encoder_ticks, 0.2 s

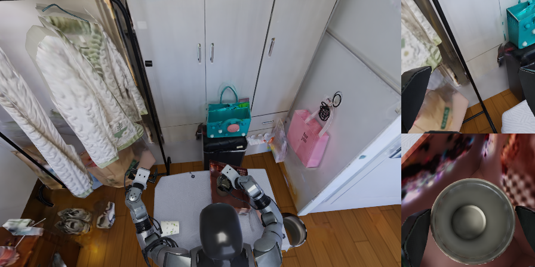R joints -61 -34 18 -5 22 77 35, 362 -71 109, 46 48 -75, 72 -69 0, 81. L joints -39 42 26 4 -3 29 -45, 406 291 214, 96 -23 -16, -27 -90 -34, 81. Camera -104 70 1063, 63 -3 -77, -6 -100 -1
1355,1663,2254,1989,2303,2919,2452,81,1601,2530,2348,2090,2016,2382,1534,81

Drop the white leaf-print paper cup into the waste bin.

1306,1619,2204,1917,2347,3030,2483,82,1658,2497,2383,2044,2041,2352,1597,82
